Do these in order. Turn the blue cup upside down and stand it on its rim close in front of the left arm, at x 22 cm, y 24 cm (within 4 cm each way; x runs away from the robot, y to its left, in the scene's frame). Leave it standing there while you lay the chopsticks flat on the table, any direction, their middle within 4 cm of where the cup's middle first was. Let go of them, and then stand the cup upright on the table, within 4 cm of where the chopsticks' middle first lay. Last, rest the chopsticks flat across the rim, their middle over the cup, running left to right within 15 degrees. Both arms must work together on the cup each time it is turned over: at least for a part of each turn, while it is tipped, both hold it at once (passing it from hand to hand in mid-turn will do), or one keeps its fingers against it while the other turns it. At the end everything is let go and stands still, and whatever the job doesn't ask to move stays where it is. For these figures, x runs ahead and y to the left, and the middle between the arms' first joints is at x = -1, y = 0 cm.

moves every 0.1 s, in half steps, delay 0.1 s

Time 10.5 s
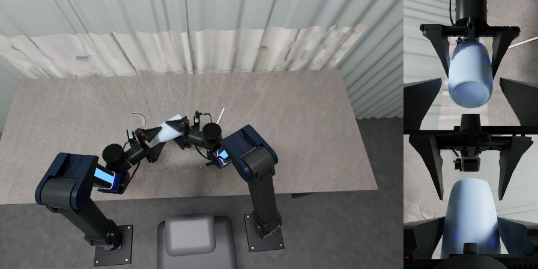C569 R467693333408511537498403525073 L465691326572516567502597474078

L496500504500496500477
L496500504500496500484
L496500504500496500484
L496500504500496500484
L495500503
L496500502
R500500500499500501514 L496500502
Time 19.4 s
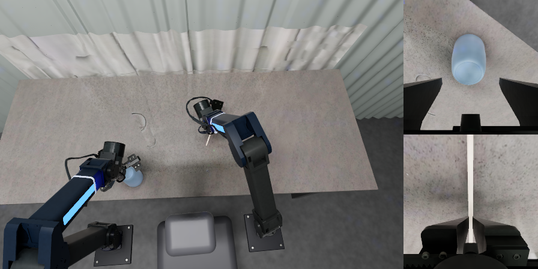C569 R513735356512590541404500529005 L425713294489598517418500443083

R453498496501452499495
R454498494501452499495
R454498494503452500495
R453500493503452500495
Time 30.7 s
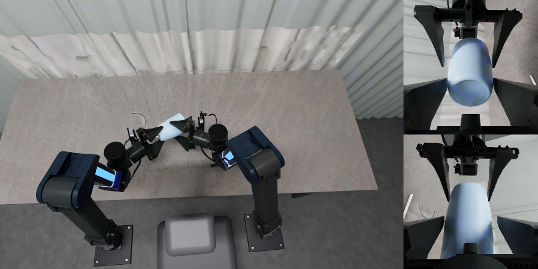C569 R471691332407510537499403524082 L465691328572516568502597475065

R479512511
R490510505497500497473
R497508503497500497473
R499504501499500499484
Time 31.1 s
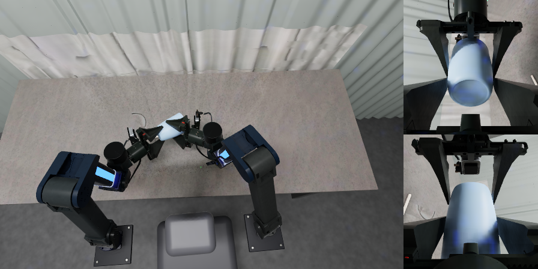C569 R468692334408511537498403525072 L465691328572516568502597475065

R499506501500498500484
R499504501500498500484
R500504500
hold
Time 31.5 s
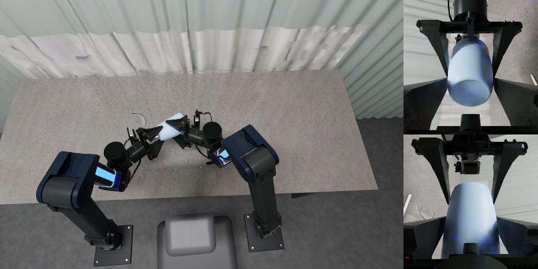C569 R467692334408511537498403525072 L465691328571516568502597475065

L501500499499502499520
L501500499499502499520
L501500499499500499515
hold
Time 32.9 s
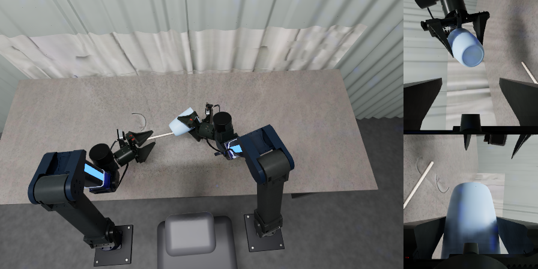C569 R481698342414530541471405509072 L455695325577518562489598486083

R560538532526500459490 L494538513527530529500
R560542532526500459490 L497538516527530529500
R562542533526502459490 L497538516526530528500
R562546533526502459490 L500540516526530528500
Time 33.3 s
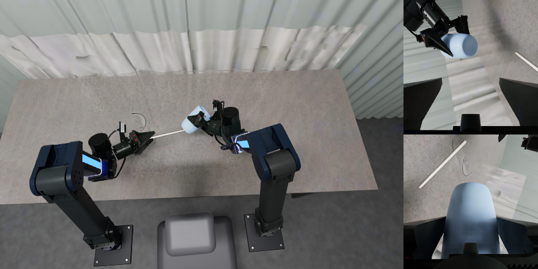C569 R491705347421542545452413497072 L453701328582522552472596503083

R560552532524502457490 L500540516526530528500
R560552532524502457490 L501540517526530528460
R557552532524500457490 L502540515526530528460
R554552529526500459490 L504540514526530528464
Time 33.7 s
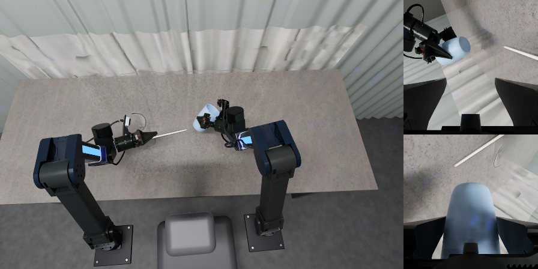C569 R501713352433552553431429484072 L453708333586530542458588524070

R551554527526502459490 L505540515524530527483
R543546524527502457490 L504540517526530528494
R537540522527502457490 L504540517526530528500
R529532518526502459490 L504540517526528528500
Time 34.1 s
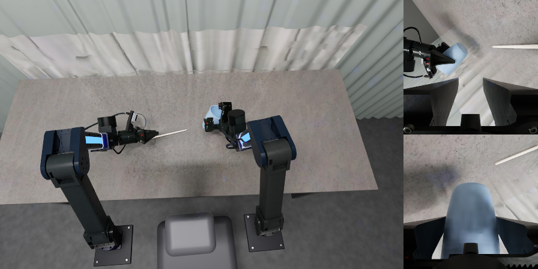C569 R511724357450560563414455474072 L454715338586540531450572548035

R522528514526502459490 L505540518524528527500
R518522510527502460490 L505540518524528527500
R515518508527502460490 L504540517523530528500
R512514508522504466490 L504538514523530528500
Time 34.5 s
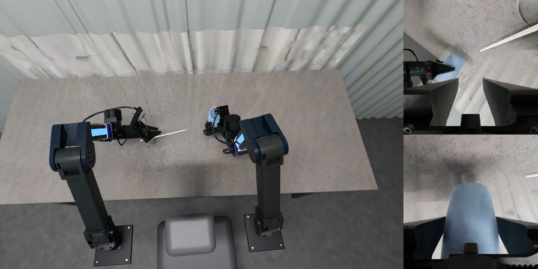C569 R515730359464560572407482469072 L454722342583551524448553567035

R509512508518504473490 L504536511524528527500
R509512505510504485490 L502530507524528527500
R507514504505502494490 L502526507524528527500
R506512502 L502522504522528527500
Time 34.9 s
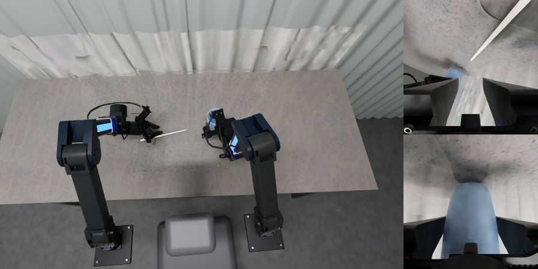C569 R515733359473558577405498467072 L455727345577560519453535581035

R506514502 L501522501522528527500
R504506501501502499514 L501522499522528527500
R504502501501502499512 L500522500523530525500
R504500501500502500510 L500520500518526522500
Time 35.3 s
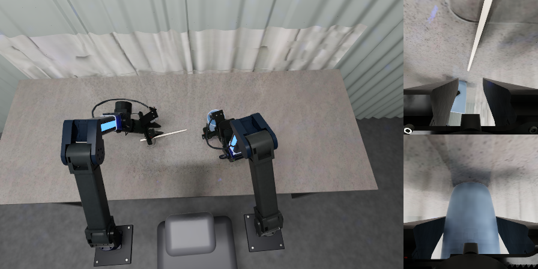C569 R515735360473557578406500467078 L455731347568572517465511593035

L501520499515520519500
R504502498 L501514496506512511500
R504502498 L501508496502506504500
R504502498 L501504496
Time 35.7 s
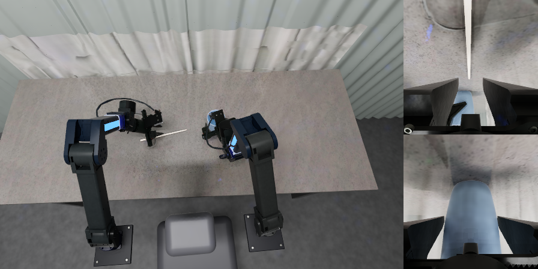C569 R515735360473557578406500467083 L455733347561577517475498597035

R504502498 L501504496
L502504494
L502504494
L501502496
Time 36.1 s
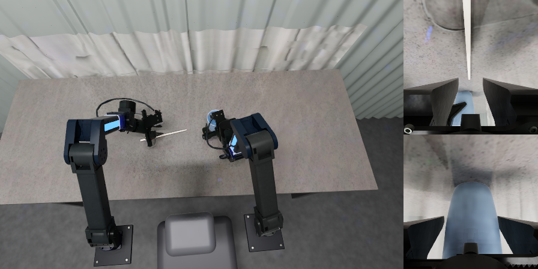C569 R516735360473557578405500468083 L455733347561577517476498597035

hold
hold
hold
R507484480 L500518500
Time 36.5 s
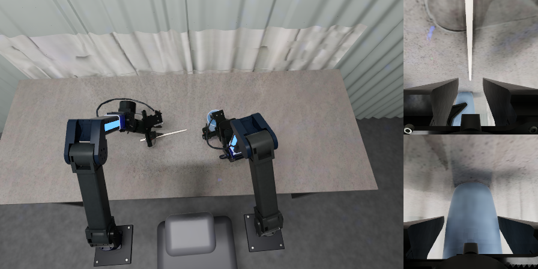C569 R516735360474557578405500468083 L455734347561577516476499597035

R516468458 L499538499
R523454453503502500500 L497548500
R524448455 L497546503
R526452462503506500500 L499536504
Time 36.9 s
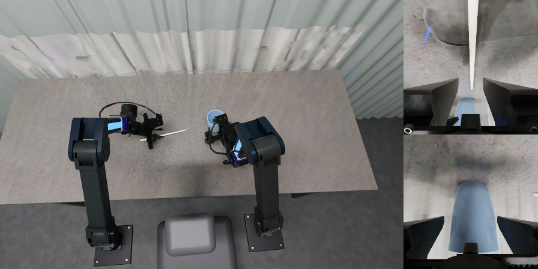C569 R519729352474558577405500469083 L455741346562577515476500597035

R526458470500508500500 L499528504
R527466476497508500500 L498514506503500500465
R526472480497508500500 L499504504501500499465
R523476483499508499500 L499500504501500499480
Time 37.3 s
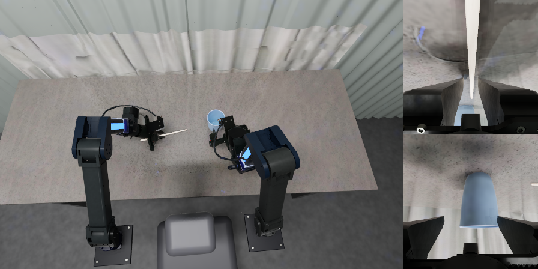C569 R524722347477557579404500473083 L455745346562577515476500597021

R522478487499508499500 L499500501501500499495
R519482493499506499500 L500500500500500500495
R517486496497506500500 L500500500500498500495
R514490496 L503472500
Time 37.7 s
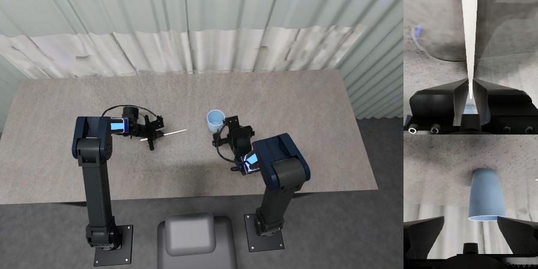C569 R528717344482558579403500478083 L454745347562577516476499597005

R513490498 L507444501
R510490498 L514422505
R507490498 L521420503
R503494500 L518446497
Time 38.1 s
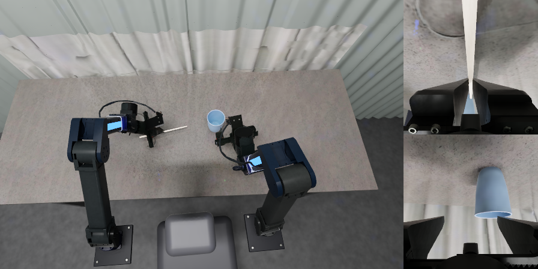C569 R531715344484559579402500480083 L456735347562576517476498597005

R503494500 L520448499
R503492503 L523444499
R503492503 L520446504
R499496501 L519452506
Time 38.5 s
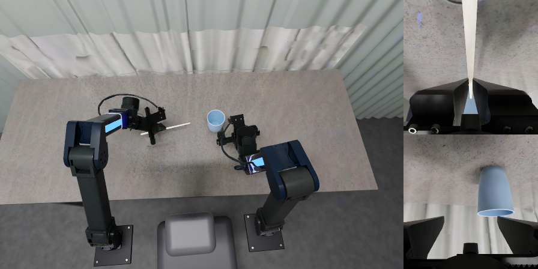C569 R533714344484559579402500481083 L460725347563576516477499597005

R496498502 L516462503
R496498502 L516462503
R496498502 L512466505
R496498502 L507478504
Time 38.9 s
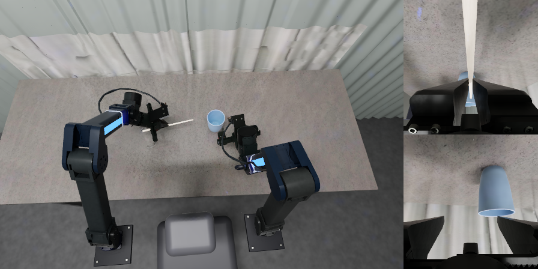C569 R533714344484559579402500480083 L463719348563576515477500597005

R496498502 L506482502
L506482502
L506478505
L507478507
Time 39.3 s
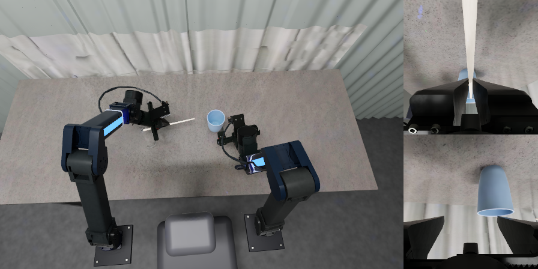C569 R532714344483559579402500479083 L465716347563576515476500597005

L506480505
L507480504
L504486504
L502490504
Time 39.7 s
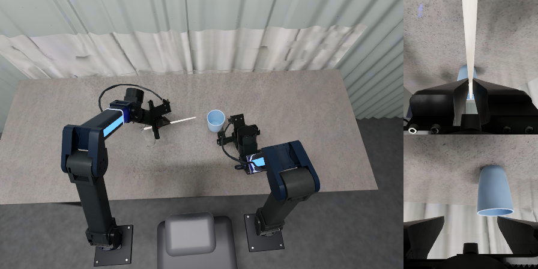C569 R532714344483559579402500479083 L466714348563576515476500597005

L499492504
L499494504
L499494504
L499494504
L500494503
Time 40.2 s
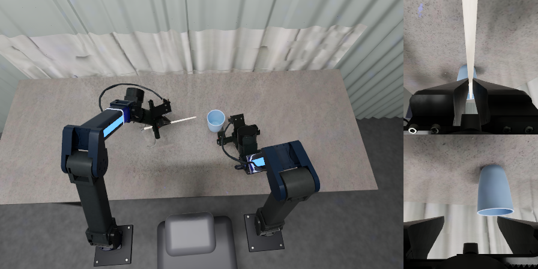C569 R532714344483559579402500479083 L466713348562577515476500597005

L500496503
hold
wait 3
L526498504501504499495
L553494509501506499495
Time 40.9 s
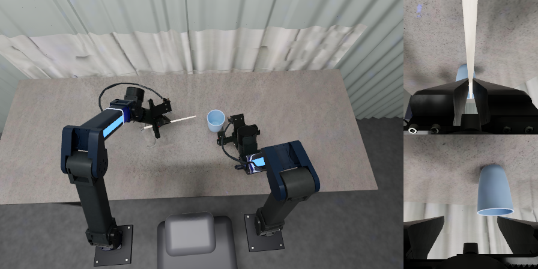C569 R532714344483559579402500479083 L467712349562577516476499597005

L571494510500508500495
L571498510497506500495
L569500510497506500495
L569500510497506500495
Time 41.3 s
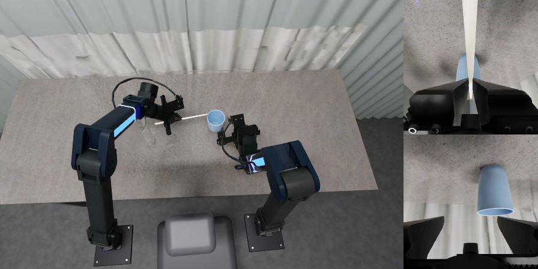C569 R532714344483559579402500479083 L480710351563576514481498598005

L569500510497506500495
L569500510497506500495
L569504510497506500495
L569506510497506500495
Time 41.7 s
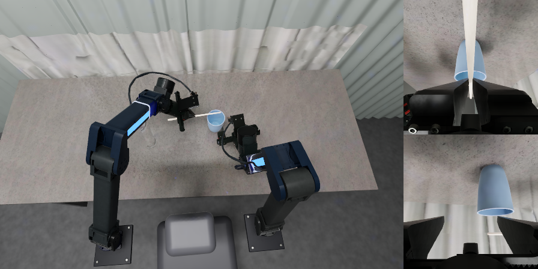C569 R532714344483559579402500479083 L494708353564576511486498599005

L569510510499506501495
L569512510499506501495
L566520510496506502495
L561526509496504502495
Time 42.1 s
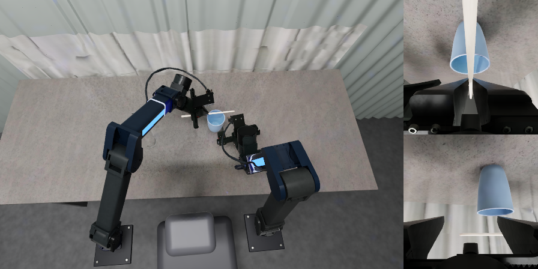C569 R532714344483559579402500479083 L506708356565576509490497599005

L541540504
L526548501
L509542502
L503532505
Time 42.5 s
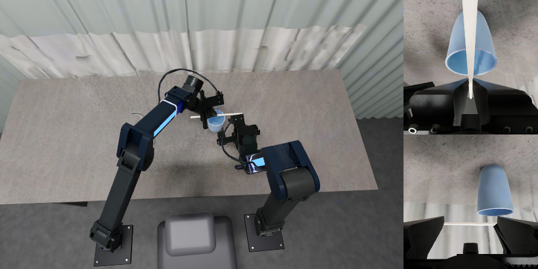C569 R532714344483559579402500479083 L516713356564576506492499600005

L500520506
L499518501
L499514501500500500521
L499514501500500500521
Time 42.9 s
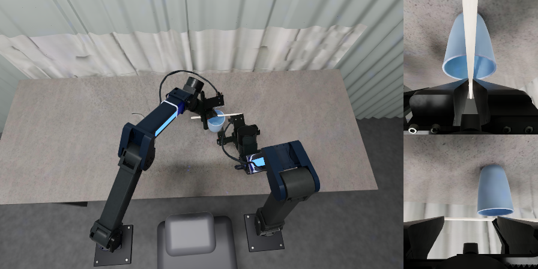C569 R532714344483559579402500479083 L516715357564576506492498600005

L497512500500500500516
L499514499
L497510500
L499504501
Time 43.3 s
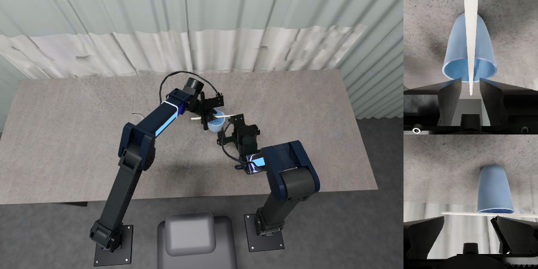C569 R532714344483559579402500479083 L516717357564576506492498600025

hold
L493480496500500500535
L488458489500500500535
L479438484500500500521
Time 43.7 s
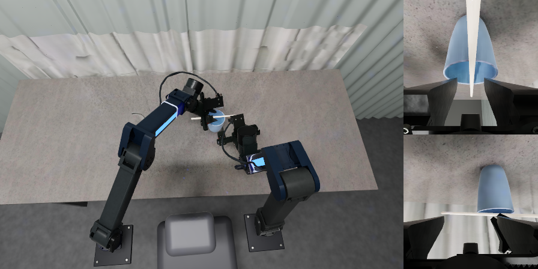C569 R532714344483559579402500479083 L515716356564577506492499600047

L476430484
L470438479
L469442475
L470440474
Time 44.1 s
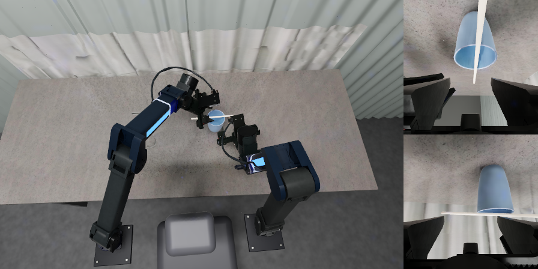C569 R532714344483559579402500479083 L510706353563577507491499600059

L473438473
L477446475
L480452477
L489470485
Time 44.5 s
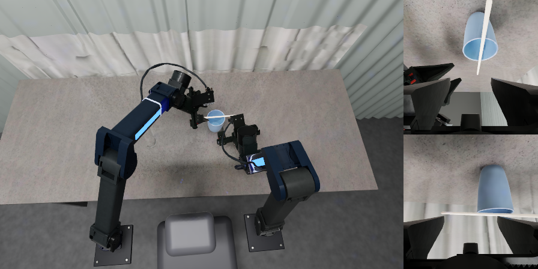C569 R532714344483559579402500479083 L505696349563577507491499600059

L497482492
L502490494
L502490494
L501490496
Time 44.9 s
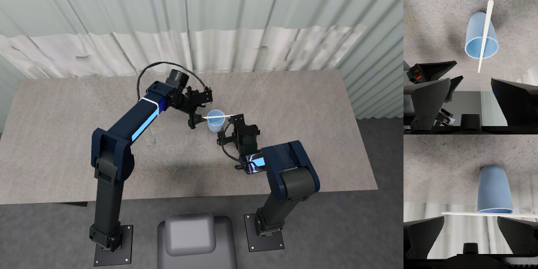C569 R532714344483559579402500479083 L504694349563577507491499600059

L501490496
L503492497
L501492499
hold
hold
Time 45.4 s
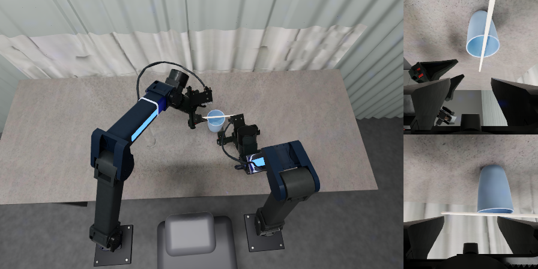C569 R532714344483559579402500479083 L504694348564577506491499600059

hold
hold
hold
hold
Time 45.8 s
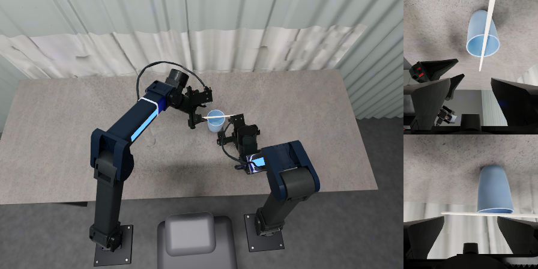C569 R532714344483559579402500479083 L504693348564577506491499600059

hold
hold
hold
hold
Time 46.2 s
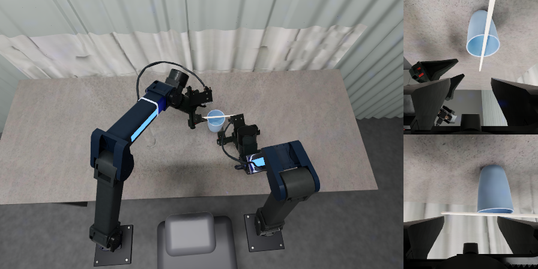C569 R532714344483559579402500479083 L504693348564577506491499600059

hold
hold
hold
hold
